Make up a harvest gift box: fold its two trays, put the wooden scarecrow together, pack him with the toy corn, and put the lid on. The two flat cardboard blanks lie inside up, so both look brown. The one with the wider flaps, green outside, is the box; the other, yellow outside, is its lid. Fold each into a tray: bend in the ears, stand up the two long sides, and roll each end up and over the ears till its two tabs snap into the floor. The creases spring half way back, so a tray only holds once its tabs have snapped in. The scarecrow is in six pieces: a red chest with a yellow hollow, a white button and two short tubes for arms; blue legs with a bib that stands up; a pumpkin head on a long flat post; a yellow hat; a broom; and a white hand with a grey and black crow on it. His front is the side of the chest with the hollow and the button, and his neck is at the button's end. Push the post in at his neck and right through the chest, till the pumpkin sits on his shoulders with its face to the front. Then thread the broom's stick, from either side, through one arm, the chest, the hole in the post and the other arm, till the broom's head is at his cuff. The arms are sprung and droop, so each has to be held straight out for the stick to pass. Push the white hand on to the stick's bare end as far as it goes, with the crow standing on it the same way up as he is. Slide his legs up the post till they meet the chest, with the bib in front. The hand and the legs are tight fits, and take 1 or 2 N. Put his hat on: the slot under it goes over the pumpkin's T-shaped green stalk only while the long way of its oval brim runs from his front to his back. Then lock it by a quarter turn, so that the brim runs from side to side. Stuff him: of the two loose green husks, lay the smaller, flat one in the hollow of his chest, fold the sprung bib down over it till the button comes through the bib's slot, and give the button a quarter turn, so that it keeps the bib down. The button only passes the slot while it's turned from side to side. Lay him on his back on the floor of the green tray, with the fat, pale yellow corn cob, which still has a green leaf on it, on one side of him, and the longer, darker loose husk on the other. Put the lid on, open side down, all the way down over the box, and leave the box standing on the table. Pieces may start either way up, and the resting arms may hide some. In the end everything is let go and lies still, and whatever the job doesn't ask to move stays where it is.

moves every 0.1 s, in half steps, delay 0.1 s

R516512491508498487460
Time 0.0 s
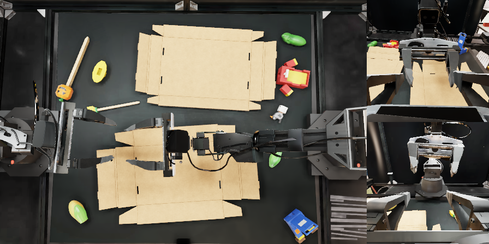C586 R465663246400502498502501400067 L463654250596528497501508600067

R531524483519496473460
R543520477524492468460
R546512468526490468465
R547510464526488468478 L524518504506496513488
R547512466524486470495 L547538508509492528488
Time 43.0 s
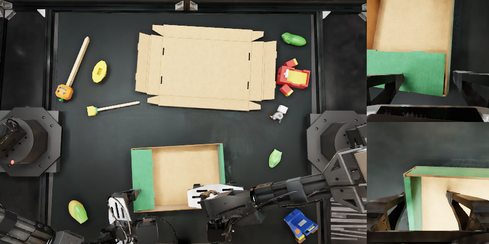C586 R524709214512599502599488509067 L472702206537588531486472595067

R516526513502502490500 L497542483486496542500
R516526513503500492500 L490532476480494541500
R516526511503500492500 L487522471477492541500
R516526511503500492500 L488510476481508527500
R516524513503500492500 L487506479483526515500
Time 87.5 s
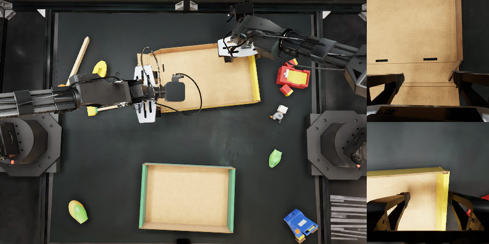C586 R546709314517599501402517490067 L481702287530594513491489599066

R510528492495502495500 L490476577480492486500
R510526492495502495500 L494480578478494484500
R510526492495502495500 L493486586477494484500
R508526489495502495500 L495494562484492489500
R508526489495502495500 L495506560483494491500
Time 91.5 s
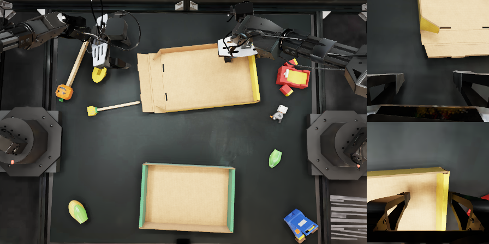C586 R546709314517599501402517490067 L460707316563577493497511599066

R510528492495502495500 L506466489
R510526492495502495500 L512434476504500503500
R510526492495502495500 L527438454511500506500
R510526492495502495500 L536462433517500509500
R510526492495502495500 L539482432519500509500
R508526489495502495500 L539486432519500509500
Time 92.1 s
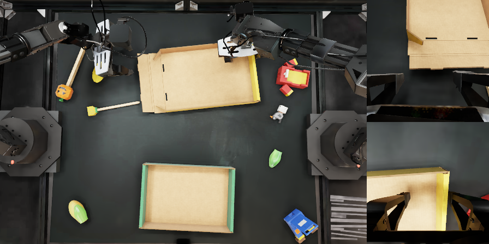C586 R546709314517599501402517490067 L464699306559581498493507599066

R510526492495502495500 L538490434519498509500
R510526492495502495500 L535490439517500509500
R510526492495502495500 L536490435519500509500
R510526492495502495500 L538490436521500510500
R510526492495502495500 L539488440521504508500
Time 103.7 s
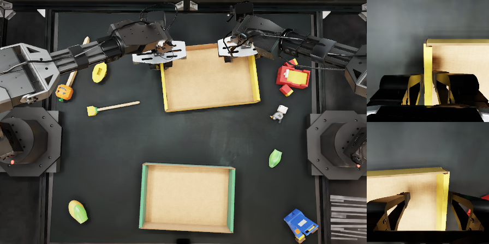C586 R547709314517598501402517489067 L483711307497600500401497489008

R504440501
R502428502
R495424503
R493448505508538501486 L488500520
R493474505512572502486 L476502544500502500493
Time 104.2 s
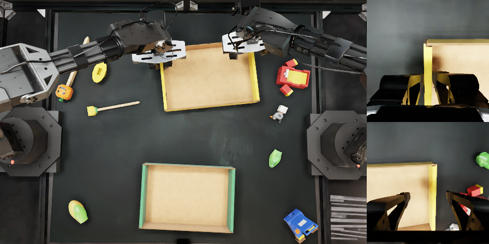C586 R549696313519598500402519496062 L482711308498600500401498489008

R493490505516592503491 L466498563500502498493
R495492505518596503500 L463500569500502500493
R495494505518596503500 L467500569500504500493
R497496506516596503500 L471498570
R518500513512576500500 L471502570500504498493
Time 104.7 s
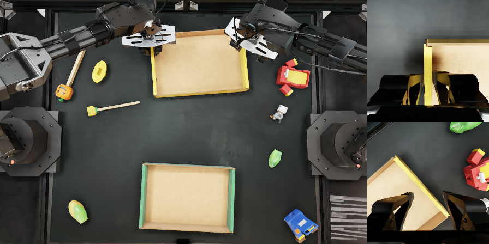C586 R548695313517599500426513566053 L474710321498600500400498492008

R539504519509554497500 L471506570500504500493
R552506526507544495500 L482512545
R557508524507544495500 L496510522
R555508524507544495500 L507508505500502500523
R557508522507542495500 L508510501500502500523
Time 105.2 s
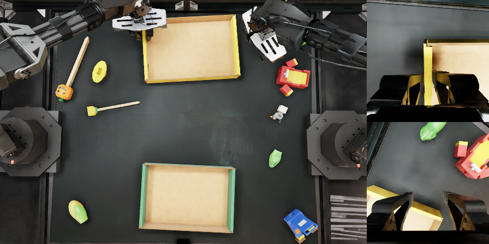C586 R557696318519598499456509589053 L469710330498600500400498493013

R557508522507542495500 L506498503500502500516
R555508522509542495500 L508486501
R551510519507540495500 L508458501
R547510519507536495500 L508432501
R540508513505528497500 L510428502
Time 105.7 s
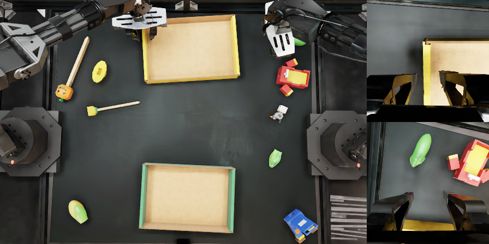C586 R568697322521598499485504599053 L469706330496600499400496493029

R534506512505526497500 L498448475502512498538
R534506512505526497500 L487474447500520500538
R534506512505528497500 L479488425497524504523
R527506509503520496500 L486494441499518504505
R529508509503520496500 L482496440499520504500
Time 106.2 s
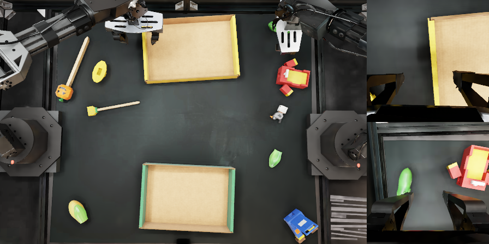C586 R575698325523597499502500600053 L466699320495600499400495504066

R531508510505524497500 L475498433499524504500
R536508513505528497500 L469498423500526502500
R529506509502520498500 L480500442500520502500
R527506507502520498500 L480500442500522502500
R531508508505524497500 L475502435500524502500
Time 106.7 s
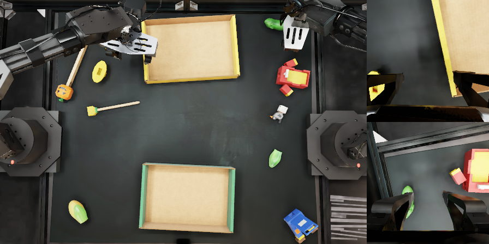C586 R580699327523597499517497598053 L461698308493600500402493520067

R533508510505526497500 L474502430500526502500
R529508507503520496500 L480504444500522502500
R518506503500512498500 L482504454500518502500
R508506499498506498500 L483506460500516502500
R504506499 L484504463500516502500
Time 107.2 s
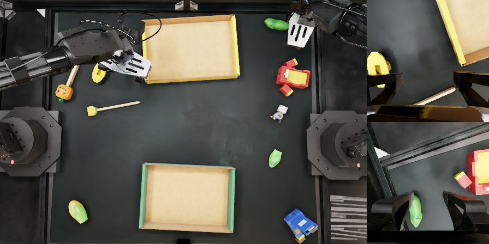C586 R584699329524597499528494596053 L457698296492600501406492534067

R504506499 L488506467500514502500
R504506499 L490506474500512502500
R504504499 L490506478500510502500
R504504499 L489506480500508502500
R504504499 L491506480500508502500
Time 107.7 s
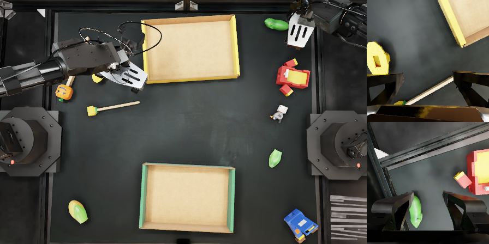C586 R584699329524597499529494595053 L455698291492600502409492542067

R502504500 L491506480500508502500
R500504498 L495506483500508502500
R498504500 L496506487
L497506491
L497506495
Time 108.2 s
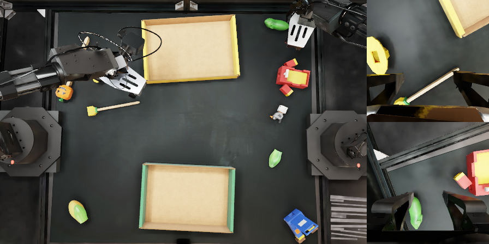C586 R585700329525597498530494595053 L454697289492600503411492545067

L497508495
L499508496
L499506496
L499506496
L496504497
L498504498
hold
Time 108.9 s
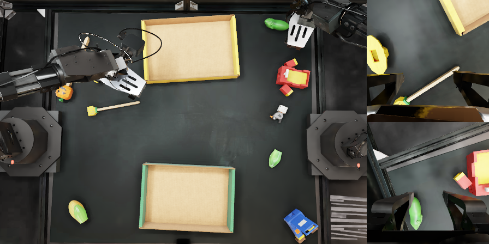C586 R585700329525597498530494595053 L454698288492600502411491545067

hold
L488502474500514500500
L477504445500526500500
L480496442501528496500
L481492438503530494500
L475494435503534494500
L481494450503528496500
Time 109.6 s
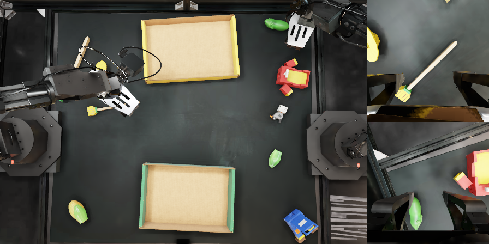C586 R585700329525597498530494595053 L449699276493600504423492564067

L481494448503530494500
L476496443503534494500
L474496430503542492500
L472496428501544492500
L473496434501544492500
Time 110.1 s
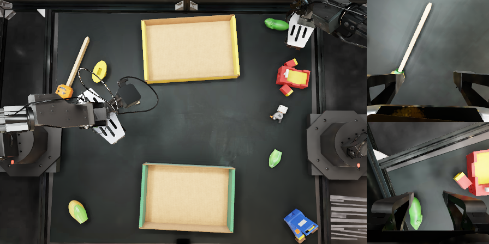C586 R585700329525597498530494595053 L444698262498600507445493583067

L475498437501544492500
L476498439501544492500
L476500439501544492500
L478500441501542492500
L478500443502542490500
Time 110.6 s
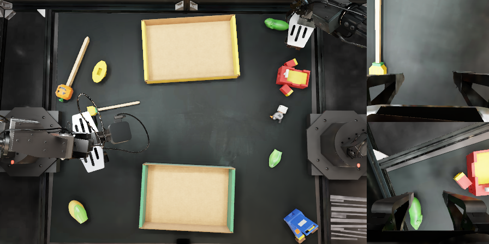C586 R585700329525597498530494595053 L439698247507599508476494597067

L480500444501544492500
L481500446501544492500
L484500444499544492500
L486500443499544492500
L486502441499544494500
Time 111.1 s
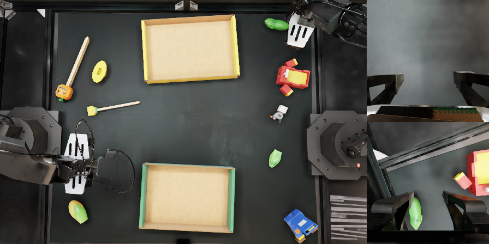C586 R585700329525597498530494595053 L435698234516599504510494599067

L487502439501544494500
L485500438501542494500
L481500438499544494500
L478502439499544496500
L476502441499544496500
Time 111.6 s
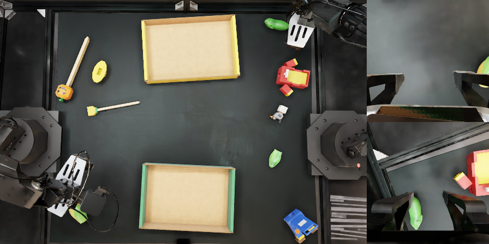C586 R585700329525597498530494595053 L431697220521598498544493590067

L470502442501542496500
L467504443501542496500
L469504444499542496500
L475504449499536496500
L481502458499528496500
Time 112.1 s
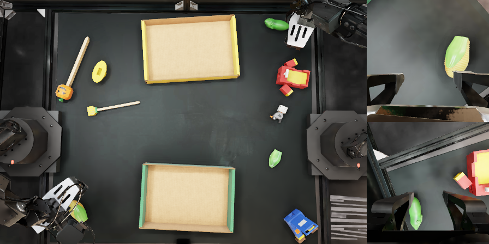C586 R585700329525597498530494595053 L425697207523597490570491571067

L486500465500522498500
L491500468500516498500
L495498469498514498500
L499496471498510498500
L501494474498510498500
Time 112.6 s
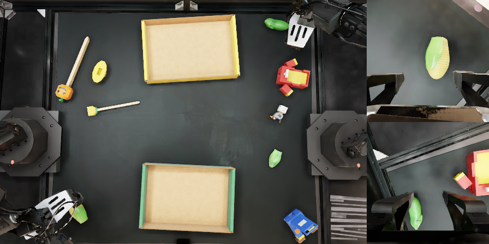C586 R585700329525597498530494595053 L421698202522597488579490560067

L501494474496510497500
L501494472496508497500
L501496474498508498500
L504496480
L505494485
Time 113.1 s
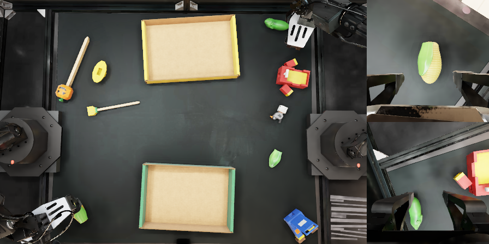C586 R585700329525597498530494595053 L420698199522597486583489554067

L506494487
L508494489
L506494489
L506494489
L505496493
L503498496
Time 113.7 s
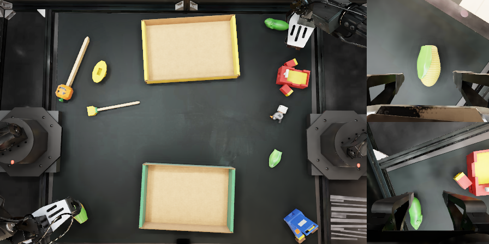C586 R585700329525597498530494595053 L420698198523596486583489554067

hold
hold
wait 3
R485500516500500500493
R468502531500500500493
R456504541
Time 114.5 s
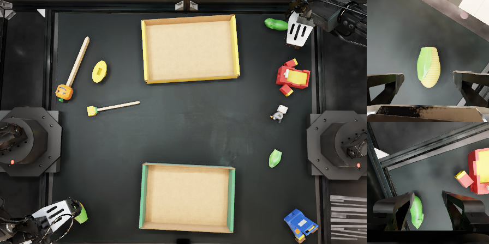C586 R583700332525597498530494595047 L421698197523596485583489554067

R450504542
R450504544 L505520497
R452504540 L509538495
R465502526500498500500 L507536497
R484514511 L505532505
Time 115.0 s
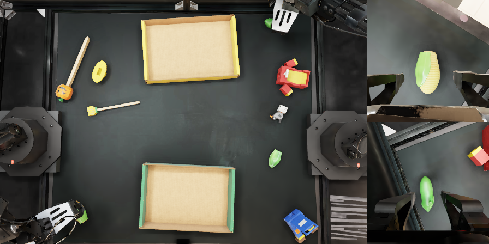C586 R574701341525597498530494595047 L422701195523596484584489554067

R497524504 L503532507
R502526500 L503530509
R506524499 L500528510
R509524495 L500524512
R509522495 L500522512
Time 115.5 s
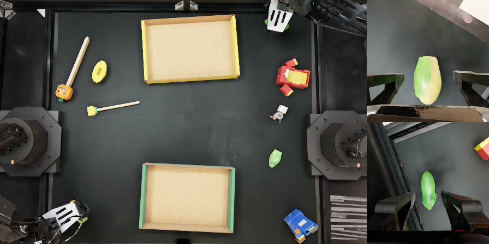C586 R573705341524597499529494596047 L423706194523596484584489553067

R511520496 L500522512
R511520494 L498522510
R511520496 L500522512
R509514495 L498518512
R507508495 L498512514
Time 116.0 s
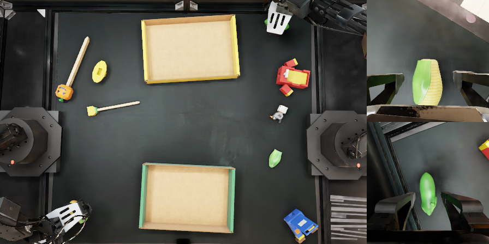C586 R574709341524597499529494596047 L424709194523596484584489553067

R507506495 L496508513
R507504495 L495508515
R507504495498500500468 L496506513502500500461
R507504495498500500468 L495508515502500502461
R505502497500500500480 L496504509502500502475
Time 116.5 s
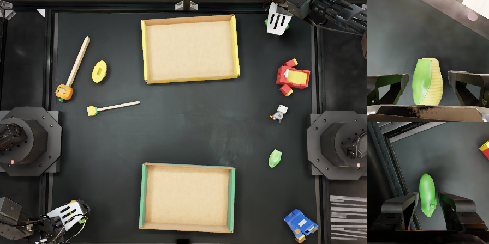C586 R574709341524597499529494595028 L423710195523596484584489554040

R502500498500500500487 L499502506500500500489
R502500498500500500488 L499502506502500500490
R502500498498500500488 L499502504502500500490
L499500504
hold
L499502504
hold
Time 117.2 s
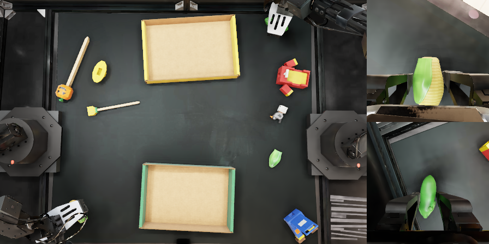C586 R575709341524597498529495595027 L423710195523596484584489554039

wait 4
R498470500 L500470500
R500440502 L500440502
R485442479499484504490 L516438501500486498490
R469454458499468508490 L537450498501472496490
R465472437495458507490 L548462504503464494490
R458480429494456509490 L552462505503462494490
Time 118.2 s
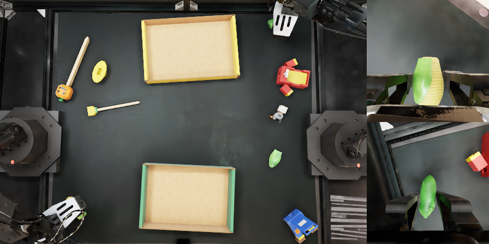C586 R573702334524597496515500599027 L426702201523597494575486565039

R460482428494456509490 L552466505505464493490
R462484430494456509490 L552466505507464493490
R462484430494456509490 L552468505507464493490
R464486431496456509490 L552466505508464491490
R465484433496454509490 L551468509508464489490
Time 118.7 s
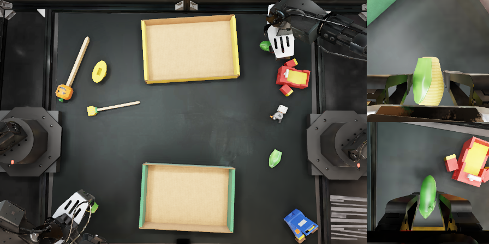C586 R567700318520598497480507598027 L435697206525596510552478582039

R465486433496454509490 L552466507508464489490
R465488433496456509490 L554466508508464487490
R465488433498456510490 L552468507510464488490
R465488435498456510490 L552468507509466485490
R465488435498454510490 L552466507509466485490
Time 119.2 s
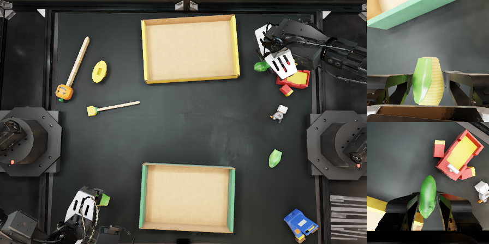C586 R561698303514599499448508585027 L444693211526593527525467591039

R467490435498454510490 L552466507509464485490
R467492435499454508490 L552466507509464483490
R467492435498456510490 L536474500506478487490
R467492435498456510490 L524480492501492492490
R469492436498456510490 L515486486497500493490
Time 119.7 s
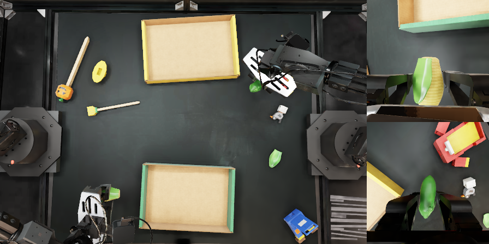C586 R555696289509600501421507561027 L451689215524589540503458591039

R469494436498456510490 L513486486497500493490
R468494437498454510490 L513486486495500493490
R468494437498454510490 L513486486495500495490
R468494437500454510490 L508488489
R469494436500456510490 L505492493
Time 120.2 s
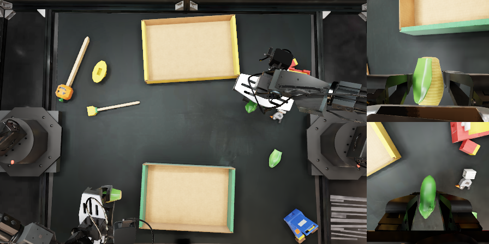C586 R549694276502600501405502530027 L452688214525589539502459591039

R470494438500458510490 L503494494
R473494448499464508490 L501496496
R477496457499470508490 L500496498
R483496473499482506490
R486498477501486504490
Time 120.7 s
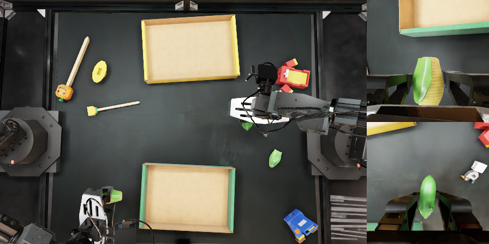C586 R545694266498600500400498505027 L452688214526589538502460592039

R486498477501486504490
R486498477501484504490
R485496479501486506490
R487498479499486504490
R485498479499486504490
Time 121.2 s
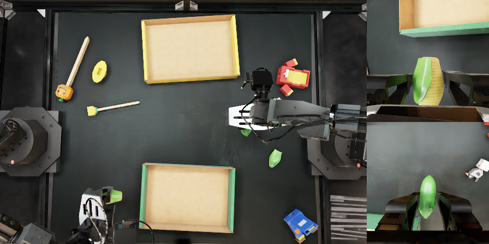C586 R544693262496600499400496496027 L452688214526589538502460592039

R485498479499486504490
R486498485499490504490
R488498490501494504490
R491498496
R491498494
